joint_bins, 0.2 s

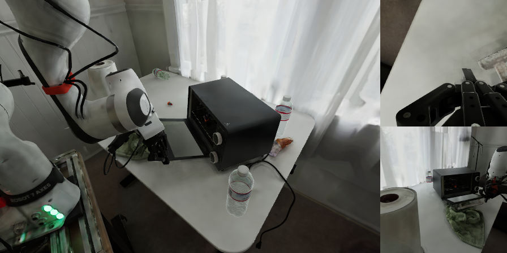R joints -6 6 -15 -160 -81 175 107, 350 -77 62, 15 -17 -97, 73 69 -1, 0. Camera 197 -501 566, 42 66 -62, 81 -58 -6

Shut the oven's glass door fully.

134 111 130 124 186 117 74 0
